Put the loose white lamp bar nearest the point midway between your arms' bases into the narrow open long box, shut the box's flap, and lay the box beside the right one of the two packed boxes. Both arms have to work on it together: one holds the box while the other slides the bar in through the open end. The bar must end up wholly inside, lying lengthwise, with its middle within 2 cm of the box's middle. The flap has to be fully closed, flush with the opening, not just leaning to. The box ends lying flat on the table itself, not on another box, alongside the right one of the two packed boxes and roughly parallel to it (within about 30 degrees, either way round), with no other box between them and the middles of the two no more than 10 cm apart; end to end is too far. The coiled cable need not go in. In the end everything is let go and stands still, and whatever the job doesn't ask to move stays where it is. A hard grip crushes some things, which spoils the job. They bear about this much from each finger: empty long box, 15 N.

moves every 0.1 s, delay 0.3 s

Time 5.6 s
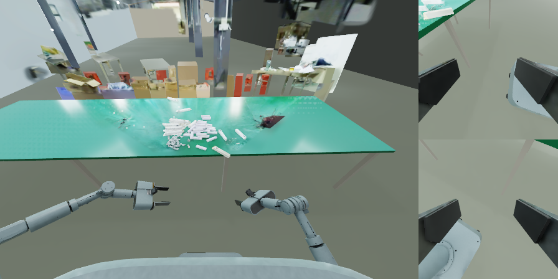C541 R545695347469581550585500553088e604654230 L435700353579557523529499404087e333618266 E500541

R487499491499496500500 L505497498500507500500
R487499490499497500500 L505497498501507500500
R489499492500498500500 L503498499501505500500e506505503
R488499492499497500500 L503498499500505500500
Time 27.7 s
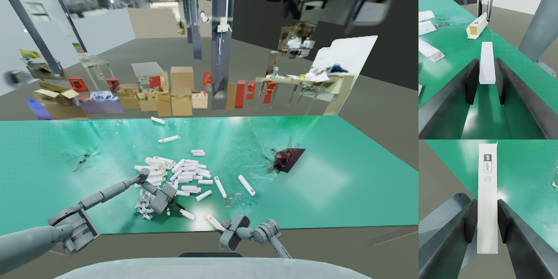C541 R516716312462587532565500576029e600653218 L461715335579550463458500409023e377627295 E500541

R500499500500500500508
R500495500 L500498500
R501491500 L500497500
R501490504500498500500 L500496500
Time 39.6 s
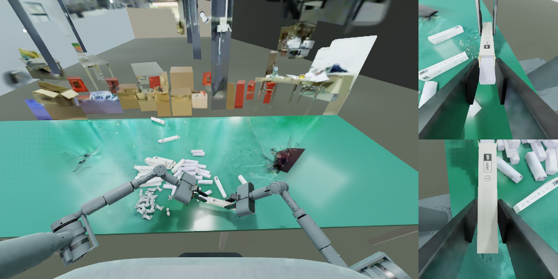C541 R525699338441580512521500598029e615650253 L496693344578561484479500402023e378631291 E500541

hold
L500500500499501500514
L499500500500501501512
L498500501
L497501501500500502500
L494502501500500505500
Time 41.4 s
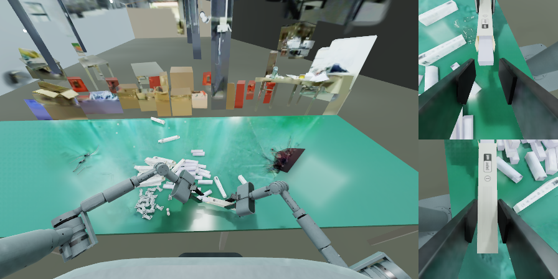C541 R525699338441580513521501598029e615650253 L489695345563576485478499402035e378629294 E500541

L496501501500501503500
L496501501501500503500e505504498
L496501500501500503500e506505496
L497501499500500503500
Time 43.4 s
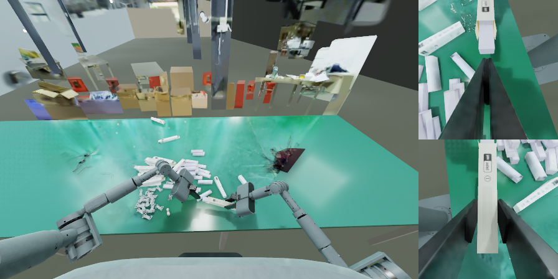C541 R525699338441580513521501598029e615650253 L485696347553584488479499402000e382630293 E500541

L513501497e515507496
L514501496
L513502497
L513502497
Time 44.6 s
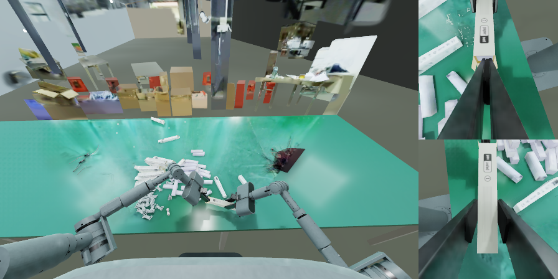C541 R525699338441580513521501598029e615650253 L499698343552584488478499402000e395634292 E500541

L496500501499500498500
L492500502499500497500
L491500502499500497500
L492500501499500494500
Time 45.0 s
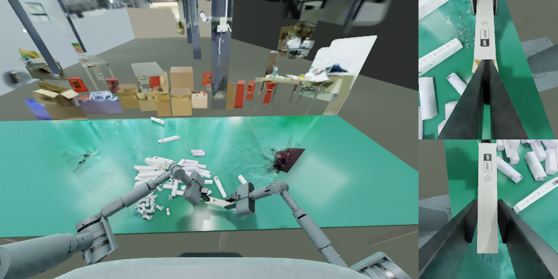C541 R525699338441580513521501598029e615650253 L500698343553584487478499402000e395635291 E500541

L493501501498500492500
L492502501498500492500
L494501501499500494500
L495501500498500494500
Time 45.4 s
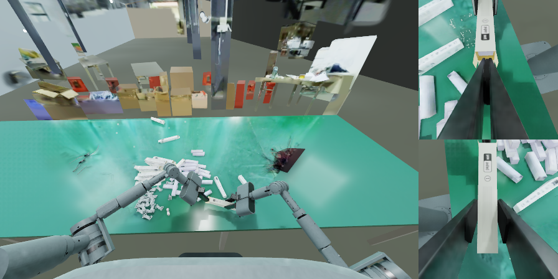C541 R525699338441580513521501598029e615650253 L497698344559579486478499402000e392635290 E500541

L495501501498500493500
L495502501498499494500
L495501500498500495500
L496501500499500495500
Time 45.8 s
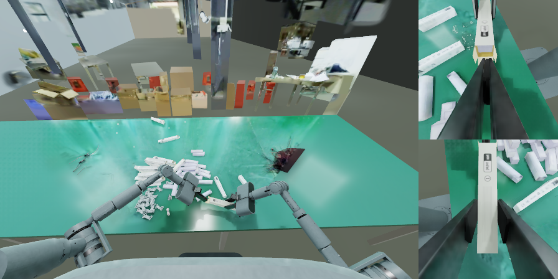C541 R525699338441580513521501598029e615650253 L495698344567572484477499403000e389637287 E500541

L497501501499500497500
L498501500499500497500
L498500501499500495500
L497501501498500494500
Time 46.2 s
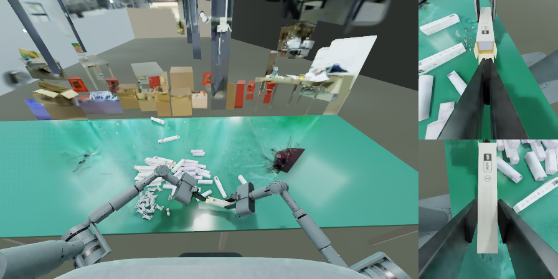C541 R525699338441580513521501598029e615650253 L494698344573567483478499402000e387637285 E500541

L497502501498500494500
L497501500499500494500
L497501500499500494500
L498501500499500496500
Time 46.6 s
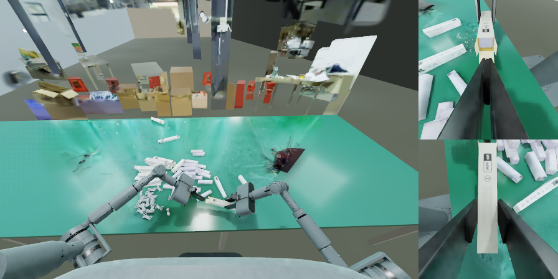C541 R525699338441580513521501598029e615650253 L492699345577561482478499403000e387638284 E500541

L500498500498499493500
L501494500497500488500
L500498500498500493500
hold
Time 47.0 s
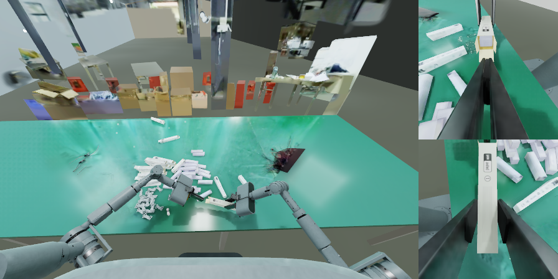C541 R525699338441580513521501598029e615650253 L491699345582554481478500402000e387638284 E500541

hold
hold
hold
R499500500502500507500
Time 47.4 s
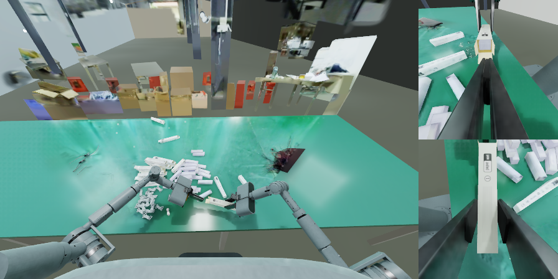C541 R525699338441580513521501598029e616650252 L491698345586546480478499403000e389639283 E500541

R499499500503500513500
R501501499502500515500
R501500499503500518500
R502502499500501502500
R503504498496501485500
R500498502498499483500
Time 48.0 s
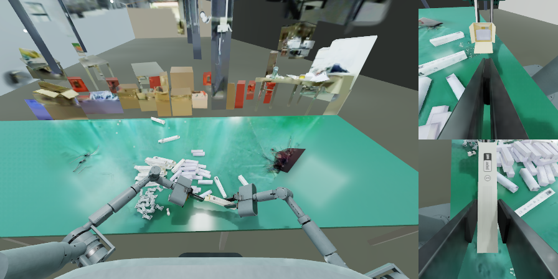C541 R524697338426565516520499598029e617651248 L491698345586546480478499403000e389639283 E500541

R499498502498500486500
R499499501499500493500
R498498502
hold
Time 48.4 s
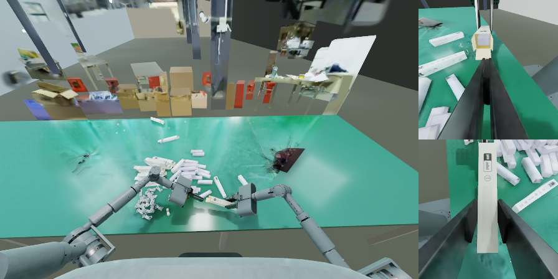C541 R526699338437577514522501597029e617650250 L491698345586546480478499402000e389639283 E500541

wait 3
R500500500501500507500
R499499500503500514500
R502501499503501516500
R501501498503500518500
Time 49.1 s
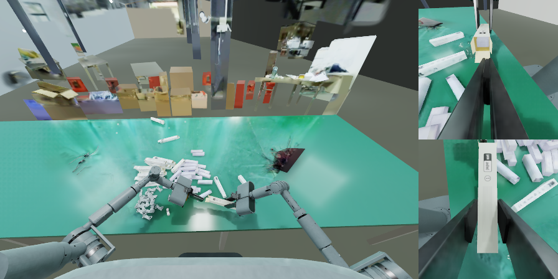C541 R524698339438577514521500598029e616650252 L491698345586546480478499402000e389639283 E500541

R502502498499500502500
R502503499496501486500
R500498502498500483500
R500499501497499484500
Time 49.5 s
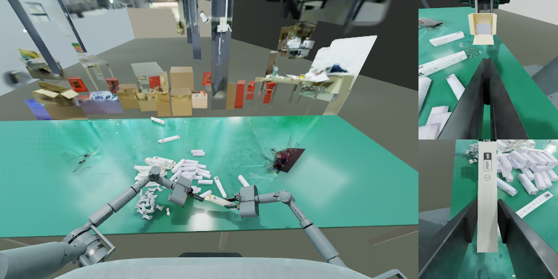C541 R525699338424563516521500598029e618651245 L491698345586546480478499403000e389639283 E500541

R500499502499499491500
R498498503
hold
hold
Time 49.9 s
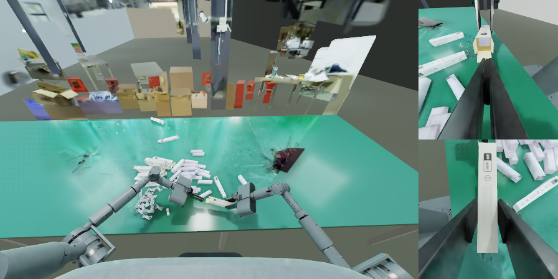C541 R525698338439578513522501598029e617650253 L491698345586546480478499402000e389639283 E500541

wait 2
L499500505500500500508
L498500509
L499505507
L500510502
L500513500
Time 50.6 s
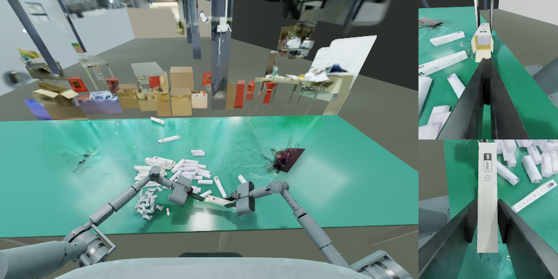C541 R525698339440579514522500598029e616650254 L491698346586546480478499402000e389638284 E500541

L501513500
L505511499
L508510499
L510507498
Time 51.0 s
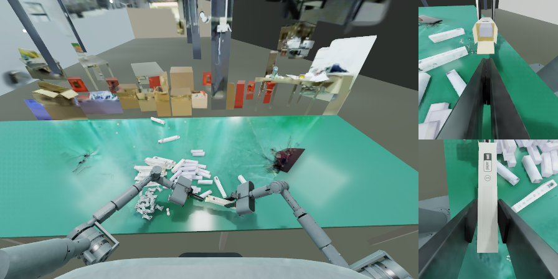C541 R525698339440579514522500598029e616650254 L491703347586546480478499403000e391638286 E500541

L512504498
L509500498
L506497498
L500493500
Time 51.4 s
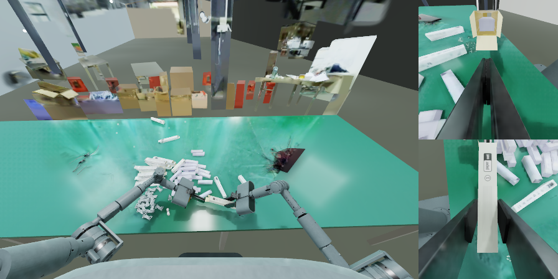C541 R525698339440579514522500598029e616650254 L494706346587546480478499402000e395638286 E500541

L495490501
L495489501
L495488501
L498488500
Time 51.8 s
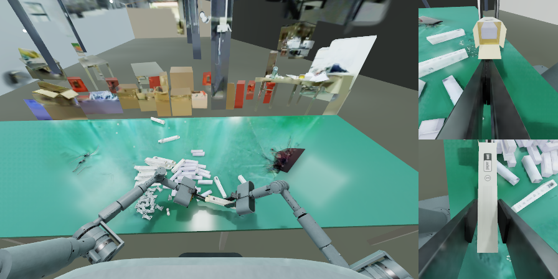C541 R525698339440579514522500598029e616650254 L496703347587546480479499402000e395638286 E500541

L500488500
L503489499
L505490499
L505494499
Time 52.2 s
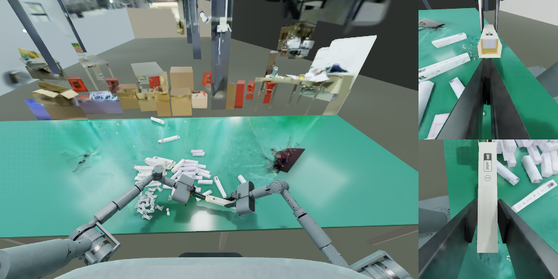C541 R525698339440579514522500598029e616650254 L495698347587545481479499402000e392638285 E500541

L504498499
L503499499
L503499499
L502499499
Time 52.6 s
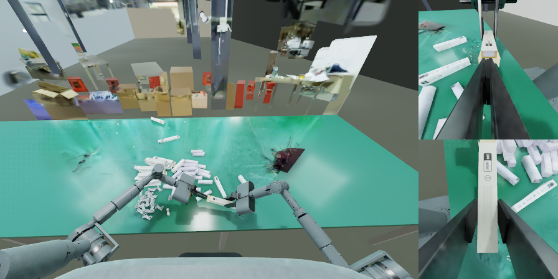C541 R525698339440579514522500598029e616650254 L496695347587546480478499402000e392638285 E500541

L502500499
L503500500
L504500499
L503500499
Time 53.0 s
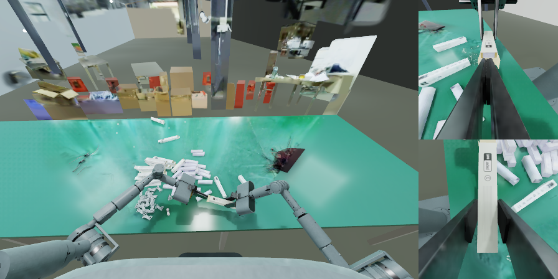C541 R525698339440579514522500598029e616650254 L497694346587546480479499402000e392638285 E500541

hold
hold
hold
hold
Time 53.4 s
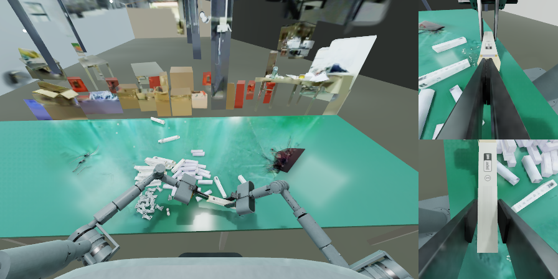C541 R525698339440579514522500598029e616650254 L498694346587546480478499402000e392639284 E500541

L501503498500499500500
L502506496
L503505496
L504502498
L503500499
hold
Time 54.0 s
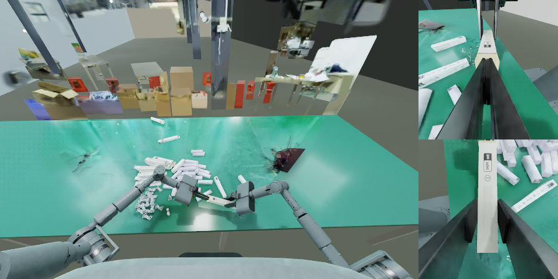C541 R525698339440579514522500598029e616650254 L499696345587546481479499402000e393639283 E500541

L497500500
L495501501
L494501501
L494500501
L497500501
L497501501
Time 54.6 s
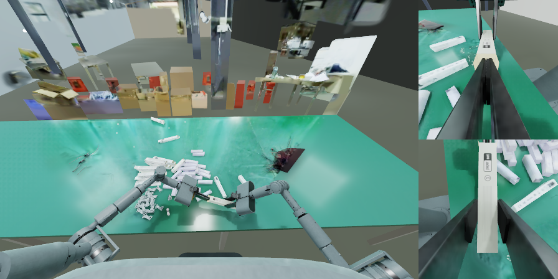C541 R525698339440579513522500598029e616650254 L499696345587546481479499402000e393639283 E500541

L496501501
L496500501
L496500501
L496500501
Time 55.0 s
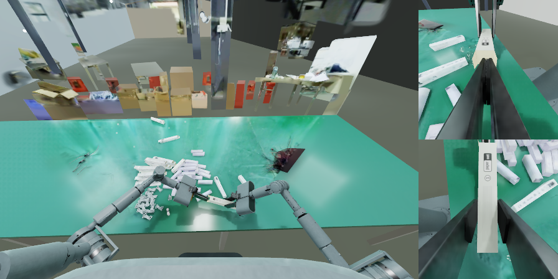C541 R525698339440579513522500598029e616650254 L498697345587546481479499402000e392639283 E500541

L496500501
L496500501
L498500500
L498496500
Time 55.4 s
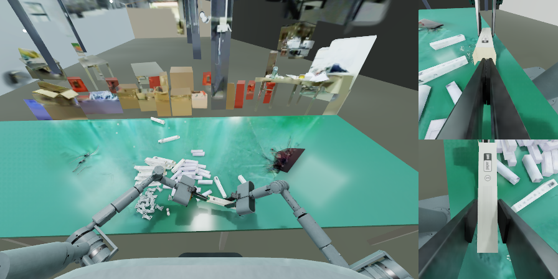C541 R525698339440579513522500598029e616650254 L496697345587546481479499402000e391639283 E500541

L496493501
L497495501
hold
hold
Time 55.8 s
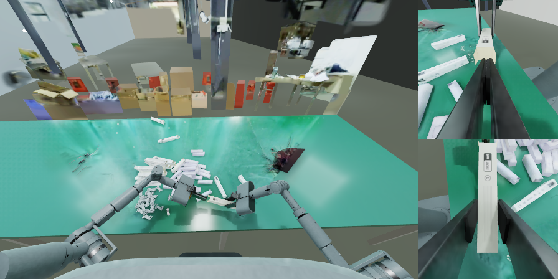C541 R525698339440579513522500598029e616650254 L495696345587546481479499402000e390639283 E500541

hold
R502501502499502499500e499500499
R506503509499507498500e496501499
R511505518498514497500e493502498
R518507525497520496500e490502498
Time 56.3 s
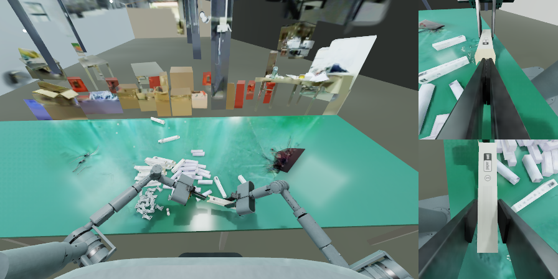C541 R525698339440579514522500598029e616650254 L495695345587546481479499402000e390639283 E500541

R523507530497524495500e487503498
R527507532497527495500e485503498
R529506532498528496500e485502497
R532505530499528497500e485502497
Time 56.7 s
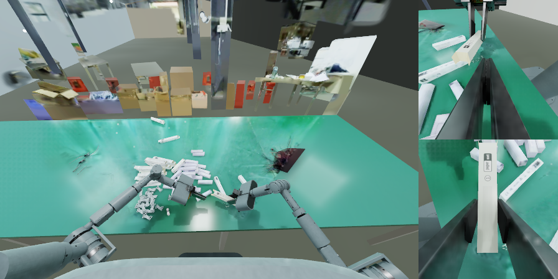C541 R532701347450583523545502589029e613650253 L495695345587546481479499402000e390639283 E500541

R531503526499526498500e487502497
R528502521500522499500e488501498
R521500515500517500500e491501497
R513500508500510500500e495501499
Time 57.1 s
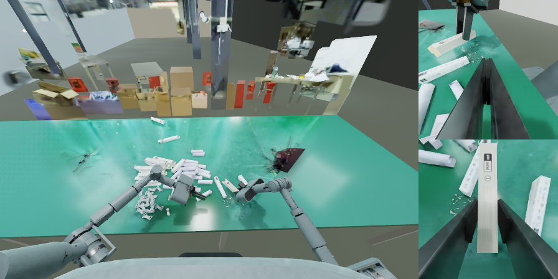C541 R546704360468587539578501563028e607651252 L495695345587546481479499402000e390639283 E500541

R504500503500503500500e498500500
hold
hold
hold
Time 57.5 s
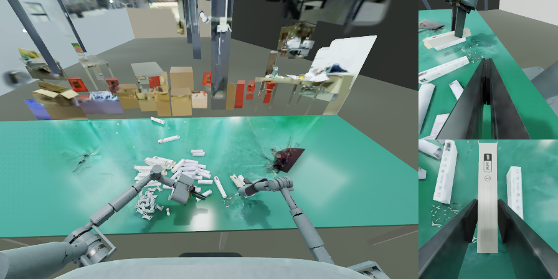C541 R553704366478587544589500545028e604652251 L495695345587546481479499402000e390639283 E500541

hold
R500502500 L498499500501500500540
R500504500 L496499501501500500540
R500507501500501500500 L494497501500500500540
R500509501 L492495501500500500540
R499507500 L493496501500500500536
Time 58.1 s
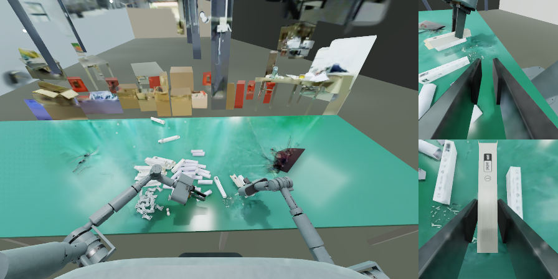C541 R553704366478587545589500545028e604652251 L494694346587546481479500402026e389639283 E500541

R499506500 L494497502500500500516
R499507501 L494496502
R500508501 L494496501
R500506500 L496497501
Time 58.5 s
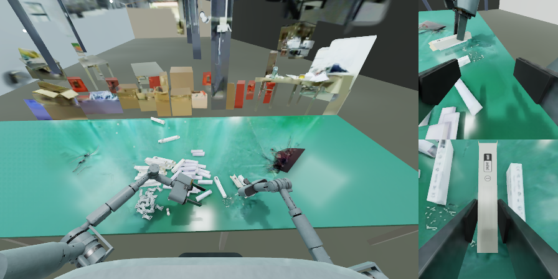C541 R554707367478587545590500544028e603652251 L491693346587546481479500402086e387639283 E500541

R500505500500501499500 L498498501
R500505501 L499499500
R499504501 L499499500
R500504500 L498499500
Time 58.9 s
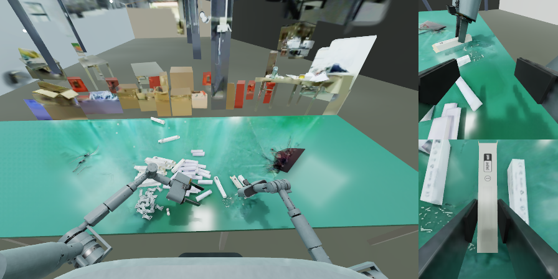C541 R554710367478587545590500543028e603652251 L489692346587546481479500402087e386638283 E500541

R499504500 L498499500
R499503500
R500503500
R500503501
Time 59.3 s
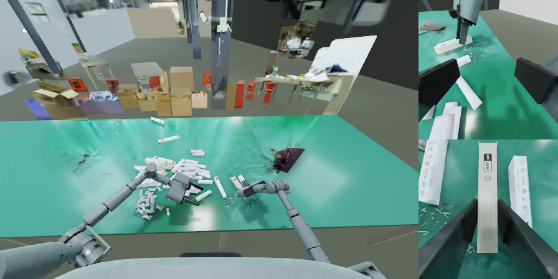C541 R553711367479587545590499543028e602652251 L489691346587546481479500402087e385638283 E500541

R500503500
R500503500
R500504500
R500504501
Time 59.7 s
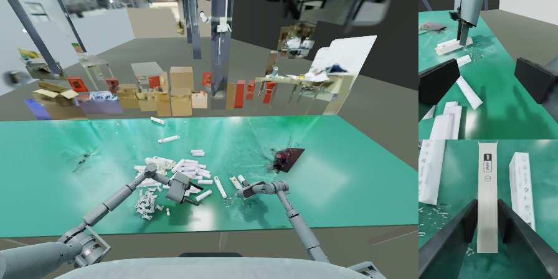C541 R553713367479587545590499543028e602652251 L488691346587546481479500402087e385638283 E500541

R499503501
R500503500
R500503500
R500503500
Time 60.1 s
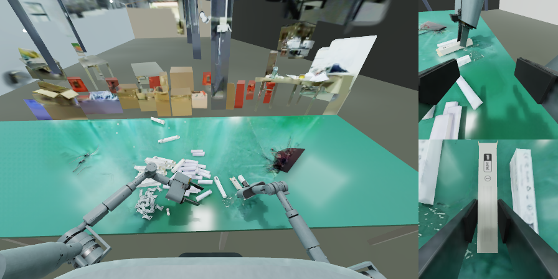C541 R553714367479587545590499543029e602652251 L488691346587546481479500402087e385638283 E500541

hold
hold
hold
hold
